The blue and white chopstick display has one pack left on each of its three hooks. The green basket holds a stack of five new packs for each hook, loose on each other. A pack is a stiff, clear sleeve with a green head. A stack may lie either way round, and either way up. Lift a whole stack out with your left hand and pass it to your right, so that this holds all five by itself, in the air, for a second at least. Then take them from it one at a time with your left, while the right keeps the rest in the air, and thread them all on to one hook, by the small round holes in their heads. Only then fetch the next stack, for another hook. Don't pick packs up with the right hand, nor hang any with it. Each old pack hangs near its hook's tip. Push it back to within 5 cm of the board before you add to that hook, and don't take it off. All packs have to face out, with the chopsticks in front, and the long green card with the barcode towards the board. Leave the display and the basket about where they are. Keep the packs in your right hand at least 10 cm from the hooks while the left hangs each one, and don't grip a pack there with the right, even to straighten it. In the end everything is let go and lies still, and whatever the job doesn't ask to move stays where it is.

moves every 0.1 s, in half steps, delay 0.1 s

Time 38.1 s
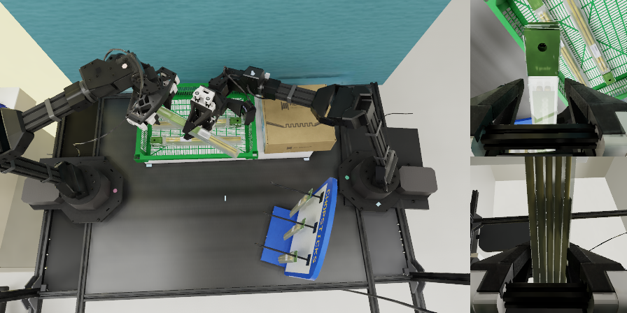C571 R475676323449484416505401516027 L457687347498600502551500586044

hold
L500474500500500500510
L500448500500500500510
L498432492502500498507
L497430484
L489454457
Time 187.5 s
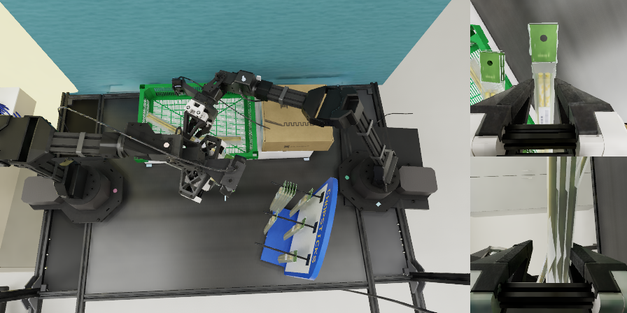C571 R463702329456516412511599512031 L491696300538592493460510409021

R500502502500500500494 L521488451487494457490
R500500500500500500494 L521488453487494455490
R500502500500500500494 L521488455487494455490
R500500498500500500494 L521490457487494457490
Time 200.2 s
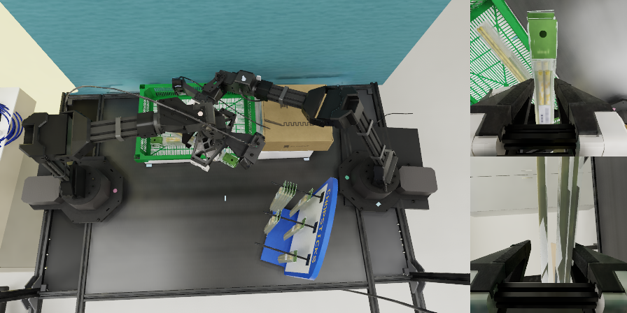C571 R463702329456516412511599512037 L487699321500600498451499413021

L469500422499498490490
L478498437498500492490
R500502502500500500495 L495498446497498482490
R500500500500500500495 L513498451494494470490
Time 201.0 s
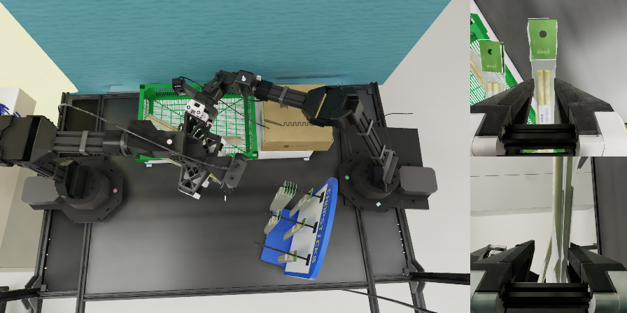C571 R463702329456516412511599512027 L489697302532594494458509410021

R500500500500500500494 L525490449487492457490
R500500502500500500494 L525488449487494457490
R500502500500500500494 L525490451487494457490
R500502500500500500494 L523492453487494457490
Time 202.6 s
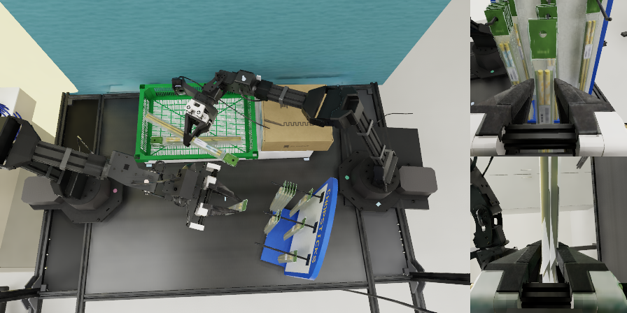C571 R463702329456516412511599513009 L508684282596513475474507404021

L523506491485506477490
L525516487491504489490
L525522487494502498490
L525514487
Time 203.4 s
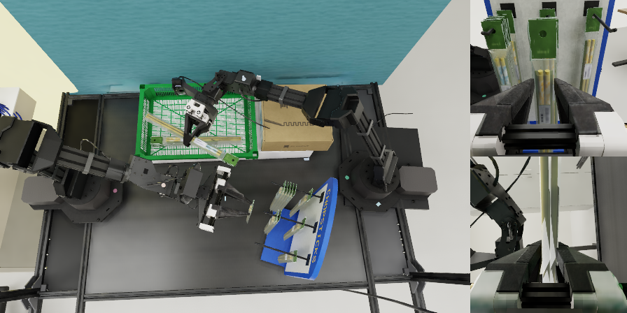C571 R463702329456516412511599513009 L514686280596500472472504404021

L515504485
L509502487
L505500488
L505502490
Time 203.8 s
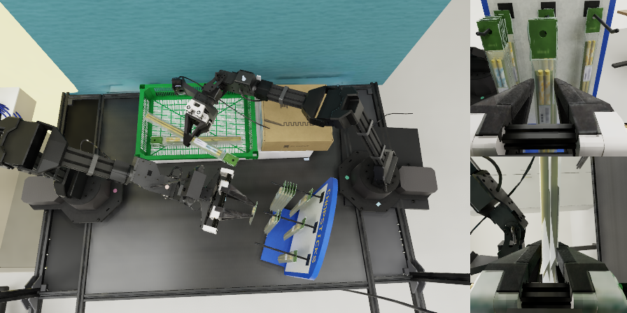C571 R463702329456516412511599513009 L515686280596499472472503404021

L505500490
L505502490
L503500490
L502500496
hold
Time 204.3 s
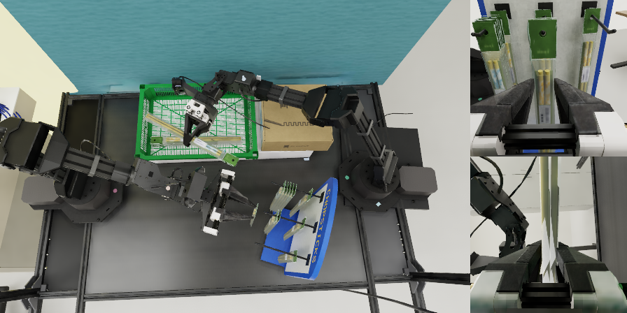C571 R463702329456516412511599513009 L516686278596499471471503404021

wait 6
L506500498
L512500499
L512500497
L512502497
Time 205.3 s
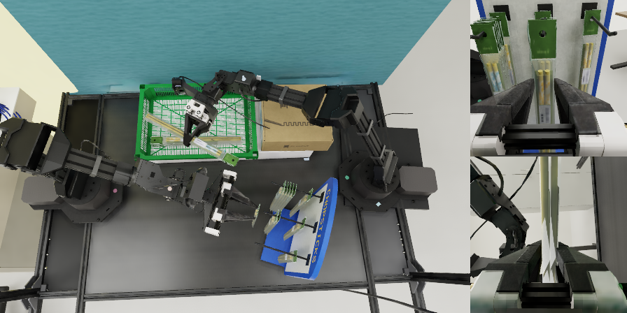C571 R463702329456516412511599513009 L517686278596499471471503404021

L512504495
L514508497
L514506495
L514506493
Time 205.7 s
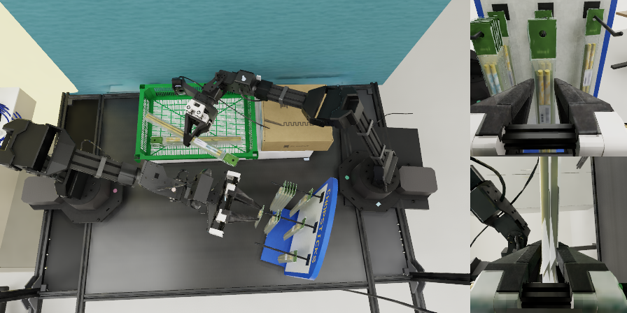C571 R463702329456516412511599513009 L520687278596499471471503404021

L510504495
L506502496
hold
hold
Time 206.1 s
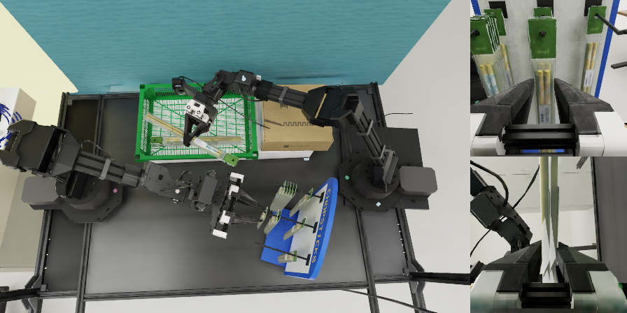C571 R463702329456516412511599513009 L521688277596499471471503404021

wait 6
L506504498
L512508497
L520508495
L526504494
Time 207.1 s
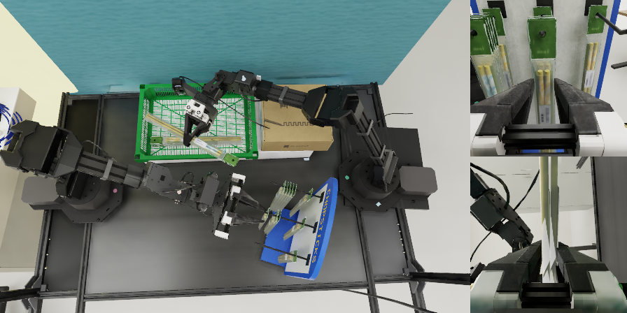C571 R463702329456516412511599513009 L523689277596499471471503404021

L526500494
L525500491
L516502495498500500514
L508502498500500500512
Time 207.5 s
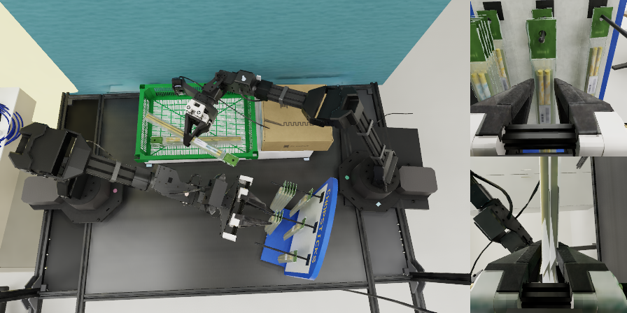C571 R463702329456516412511599513009 L527689275596499471471503404022

L502502500500500500510
hold
hold
hold
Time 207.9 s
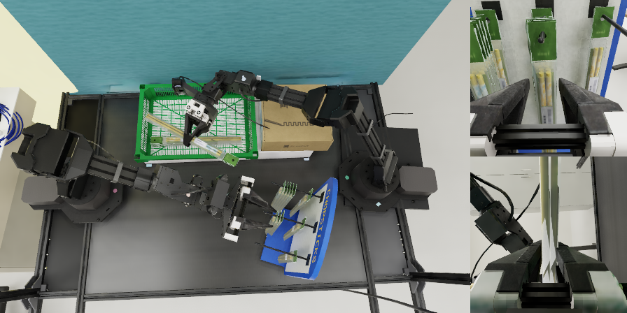C571 R463702329456516412511599513009 L528689275596499471471503404031

L479500509498500500517
L459500512500500500517
L453500519507496512510
L455500519515494525500
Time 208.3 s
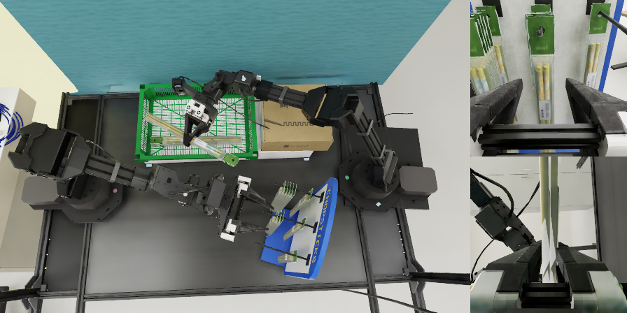C571 R463702329456516412511599513009 L524689276596501471471504404047

L465506522520492535500
L470508524522490539500
L472508526522492541500
L472498524520494541500
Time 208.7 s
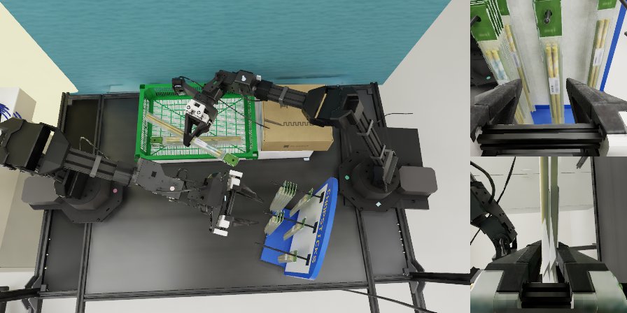C571 R463702329456516412511599513009 L519693280594526478475510404047

L470494530518496541500
L468492534515496543500
L466492536509498543500
L465492546511498543500
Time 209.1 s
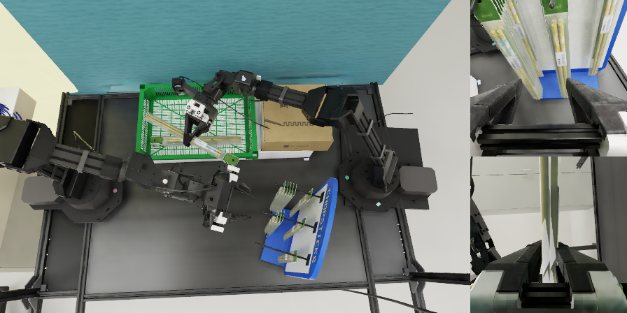C571 R463702329456516412511599513009 L513694284584552483472514405047

L465490554513498543500
L464490558513500543500
L466488560513502543500
L468490564511504543500
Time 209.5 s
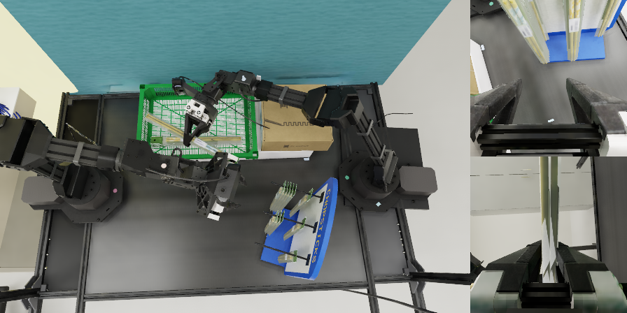C571 R463702329456516412511599513009 L507693293567573488467515407047

L470498568511504545500
L470502570511504547500
L468504570511504547500
L466502570511506545500
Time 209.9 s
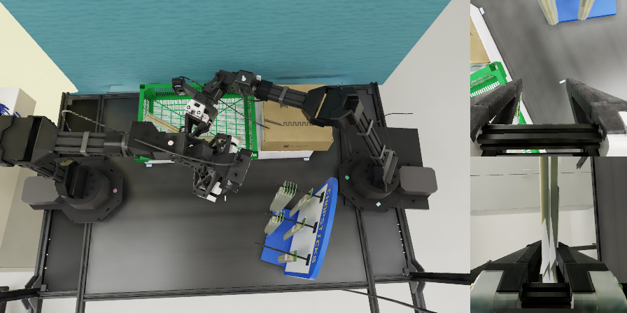C571 R463702329456516412511599513009 L501693304545589492459512409047

L464502570511506547500
L460500570511506547500
L458502564509504545500
L461504554506504540500
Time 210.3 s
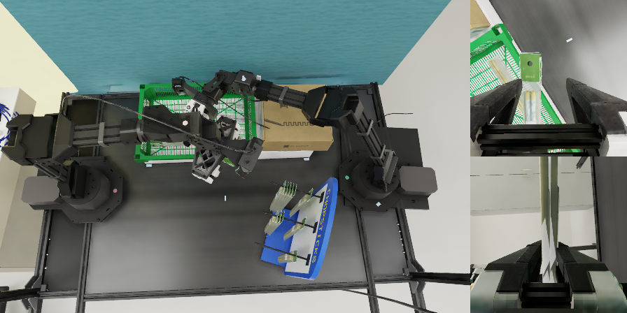C571 R463702329456516412511599513009 L494693315519598496452506412047

L467502542504502532500
L478512529503500520500
L485520517501500512500
L489520511502500506500
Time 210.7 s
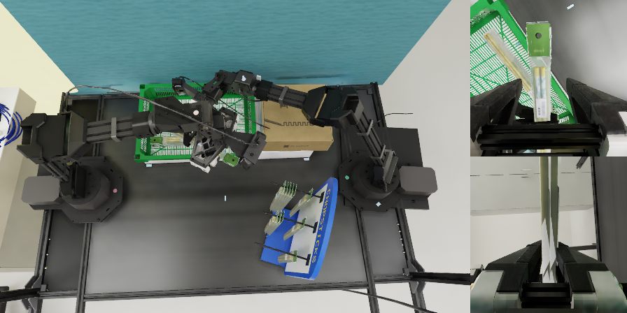C571 R463702329456516412511599513009 L490694320506600498450501413047

L489524509502498506500
L489526509502498506500
L487526509500498508500
L488526507500498508500
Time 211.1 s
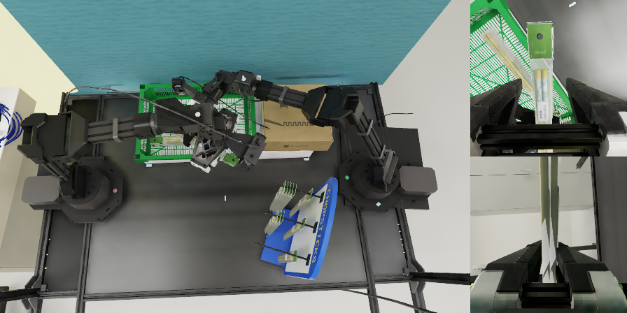C571 R463702329456516412511599513009 L490696320505600499450501413047

L487524509500498508500
L489520509500498506492
L492514508500498504492
L492510508500498504494
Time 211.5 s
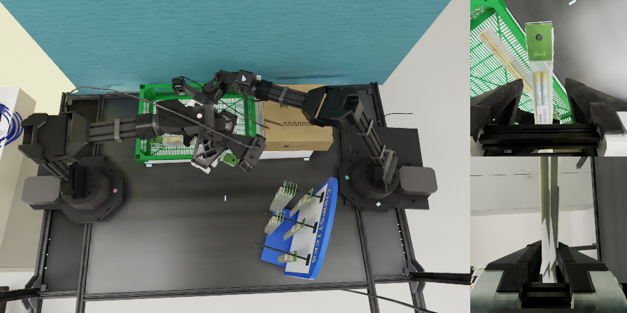C571 R463702329456516412511599513009 L490698320504600499450501413041

L490508505
L490510507
L490508507
L492506506
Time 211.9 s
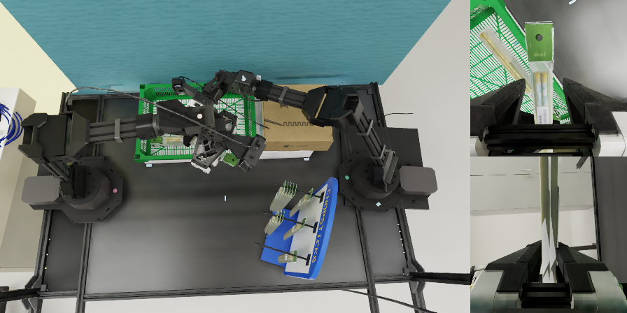C571 R463702329456516412511599513009 L489699321503600498450500413040

L494502504
L496500502
hold
hold
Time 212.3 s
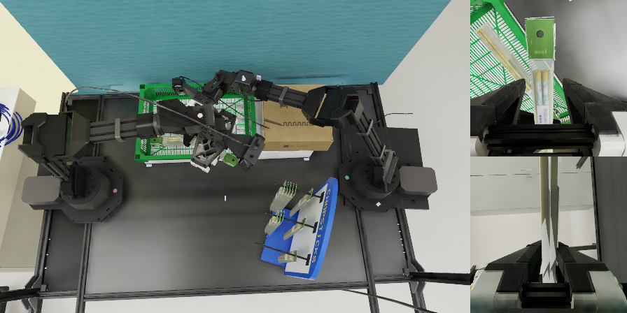C571 R463702329456516412511599513009 L488700321501600498451499413040

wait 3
L502498502500500500508
L502496502500500500508
L502494502500500500506
L504494502
L506494502
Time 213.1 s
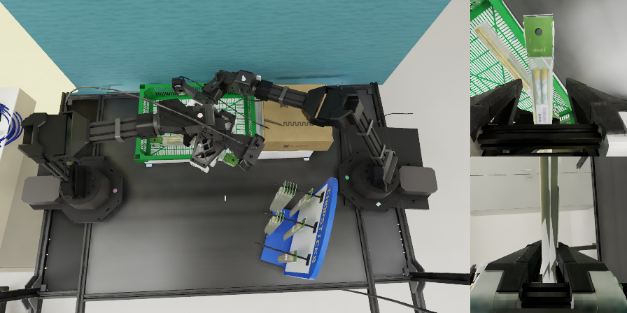C571 R463702329456516412511599513009 L488700321500600498451499413047

L506496500
L508496500
L506496500
L506498500
L504500502
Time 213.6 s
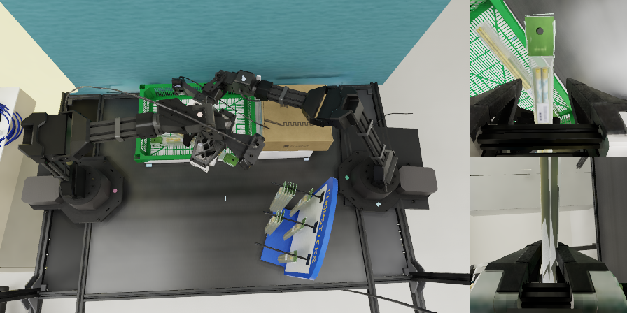C571 R463702329456516412511599513009 L488699322501600498451499413047

hold
hold
hold
hold
L500502500
L500502500
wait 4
L500502500500500500460
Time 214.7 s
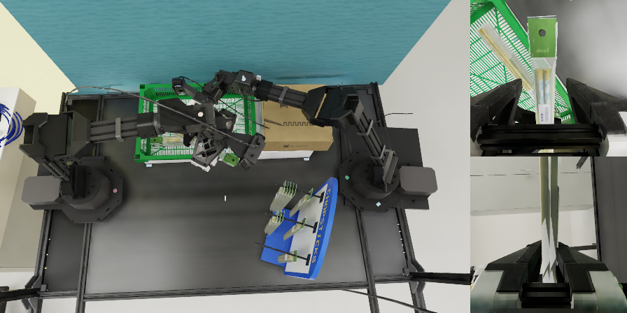C571 R463702329456516412511599513009 L489699322501600498451499413047

L498502500500500500460
L500502500500500500465
L498502500500500500480
L498502500500500500480
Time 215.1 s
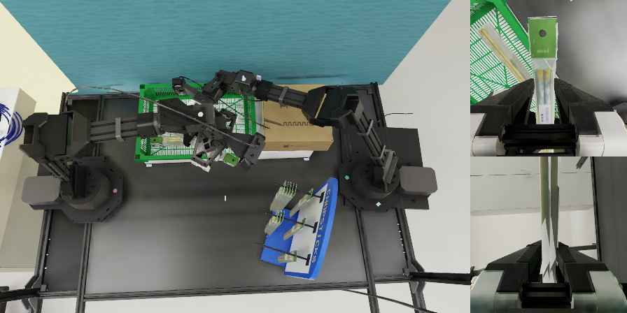C571 R463702329456516412511599513009 L489699322502600499451499413021

L498502500500498500480
R500498500498500500522
R500496500498500500522
R500500500500500500514
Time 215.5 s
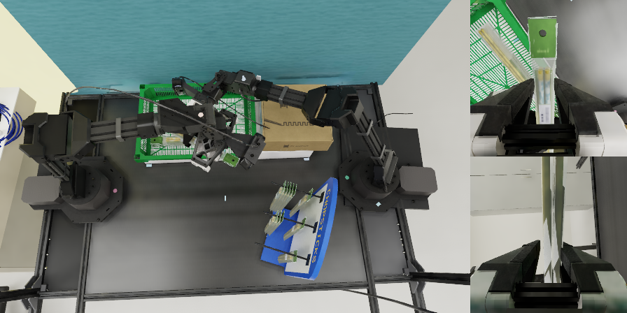C571 R463702329456516412511599513029 L489700322501600499451499413021

hold
hold
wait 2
L491498483
L480500467
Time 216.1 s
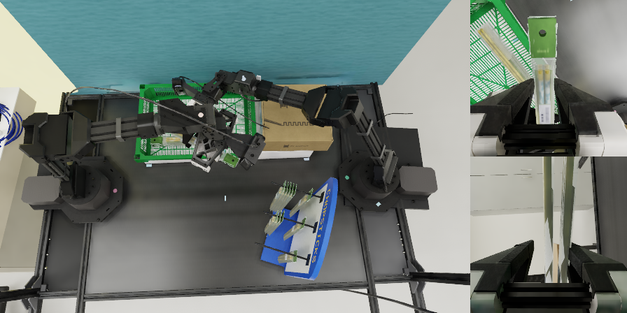C571 R463702329456516412511599513030 L488700322501600498452499412021

L474500440500502496490
L473498420498504492490
L482500433498504492490
R500500500500500500495 L499496444495500480490
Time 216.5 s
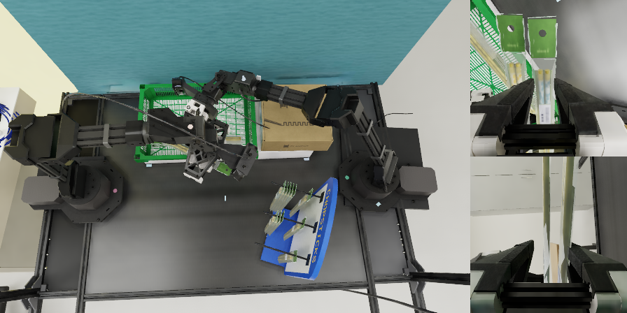C571 R463702329456516412511599513030 L484700312504600498452500412021

R500498500500500500495 L515492449494496468490
R500500500500500500494 L525488449492494459490
R500500500500500500494 L527486444491496457490
R500498500498500500494 L527488444491496455490
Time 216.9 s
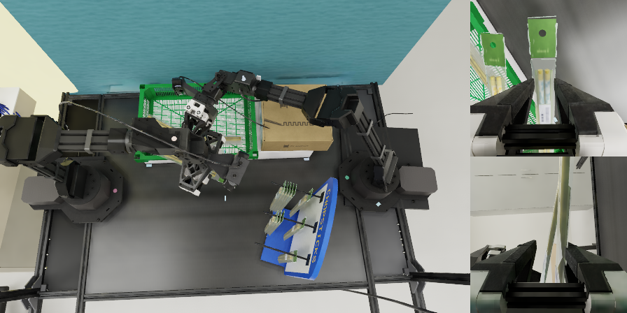C571 R463702329456516412511599513022 L487699304525597495457506410021

R500498498500500500494 L527488446489494455490
R500500500500500500494 L527486446489496457490
R500500500500500500494 L527488448489496457490
R500500500500500500494 L527488450489496457490
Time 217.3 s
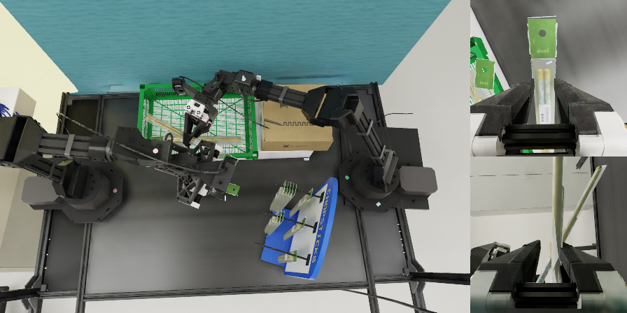C571 R463702329456516412511599513014 L492696296550586490464511407021

R500500500500500500495 L527490452489496457490
R500498498500500500495 L527490458489498457490
R500498498500500500495 L528490460489498455490
R500500498500500500495 L528488464489498455490
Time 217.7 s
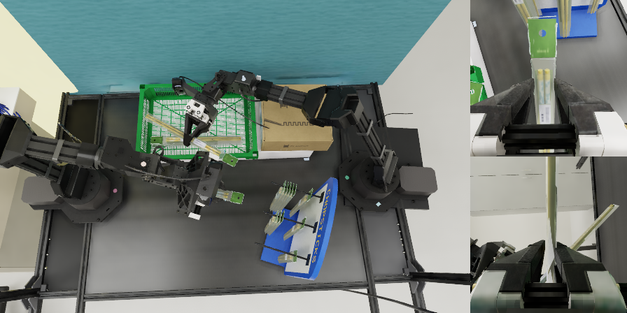C571 R463702329456516412511599513003 L497694290571569487471512405021

L530490464489500457490
L530490468489502457490
L530488470487504457490
R502498500500500500507 L526488474487506457490
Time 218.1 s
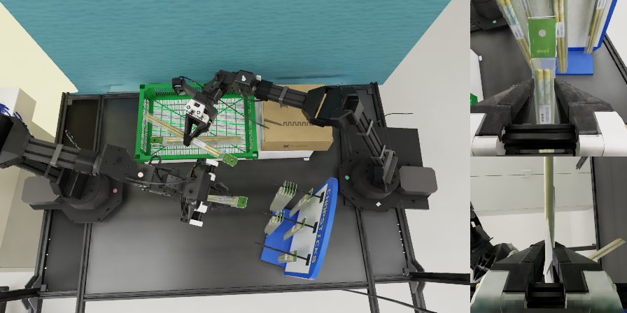C571 R463702329456516412511599513002 L503690286587546483475511404021

L526488476485506457490
L523492479484508459490
L523494479482510461490
L521494485484512461490
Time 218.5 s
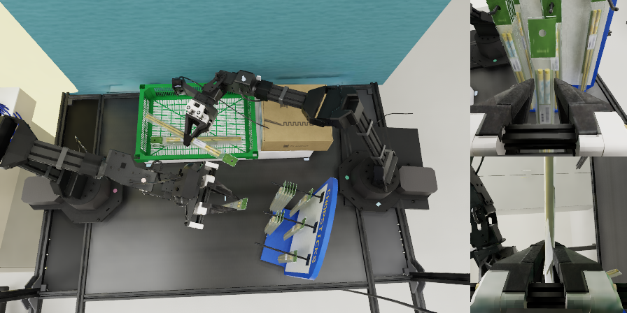C571 R463702329456516412511599513003 L506686282595520477475506403021

L522494493484510463490
L527502490489508475490
L529514488495504488490
L527520486498502496490
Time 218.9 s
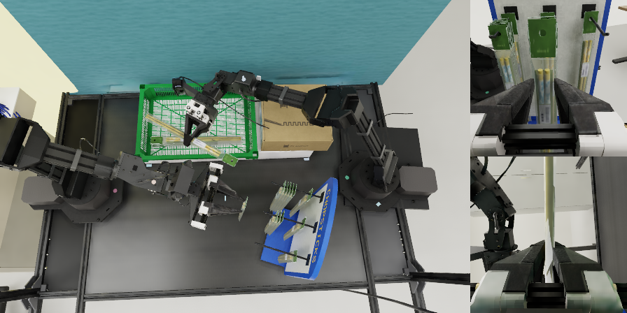C571 R463702329456516412511599513003 L510684281596502472472503404021

R500496500 L525512483500502496490
L525506483500504494490
L523504481500504494490
L521506479
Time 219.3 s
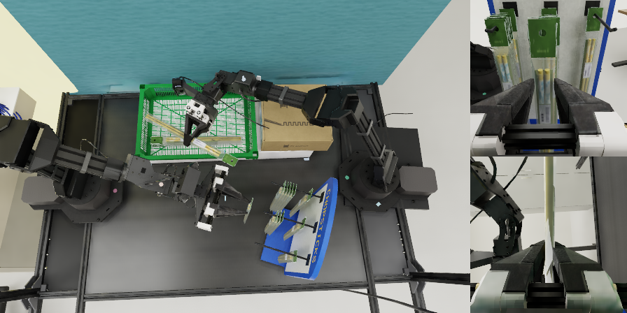C571 R463702329456516412511599513003 L513686281596500472472502404021

L523504481
L517502481
L513500485
L509500487
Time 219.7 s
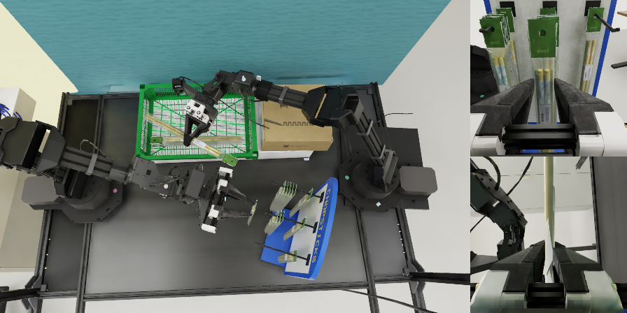C571 R463702329456516412511599513003 L515686280596499472472502404021

L507498486
R500496500 L507500486
L507500486
L505498488
L504500494
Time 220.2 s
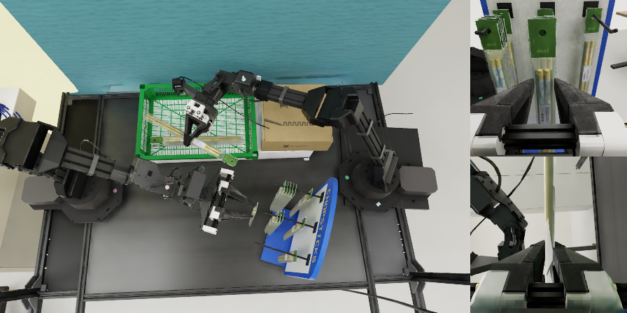C571 R463702329456516412511599513003 L515686279596499471471503404021

hold
hold
hold
hold
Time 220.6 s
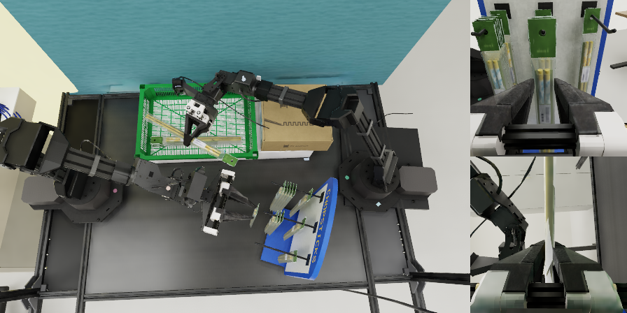C571 R463702329456516412511599513003 L516686279596499471471503404021

L504500498
L510500497
L510498495
L510502495
L512506495
L512508495
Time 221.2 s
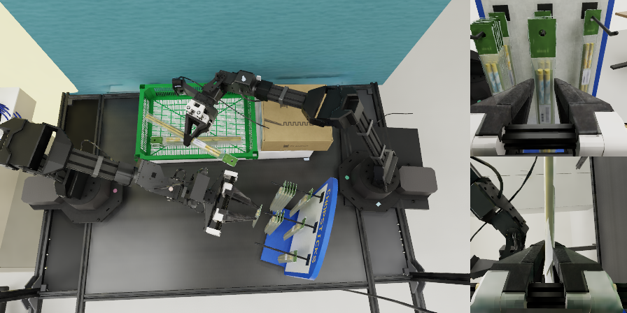C571 R463702329456516412511599513003 L518687278596499471471504404021

L514508497
L514506495
L512504497
L506500498
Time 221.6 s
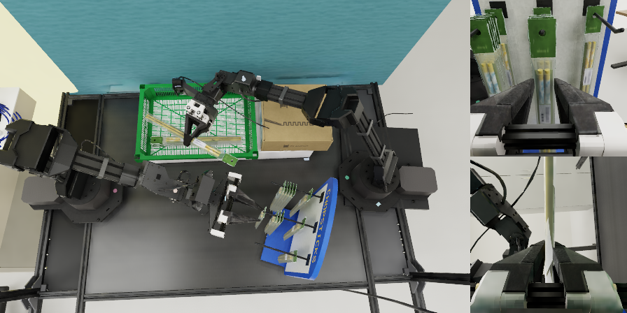C571 R463702329456516412511599513003 L520688277596499471471504404021

L502496500
hold
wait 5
L506502498
L512508497
